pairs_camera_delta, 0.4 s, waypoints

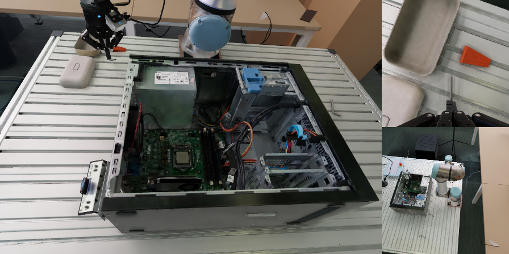R -278 -244 698, -10 59 80, 92 -26 31, 2. Camera 483, 10 -59 -80

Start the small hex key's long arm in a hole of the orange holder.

position x=+11 y=-5 z=+17 rotation rx=-1.9 ry=+10.7 rz=+14.7 grip=-1
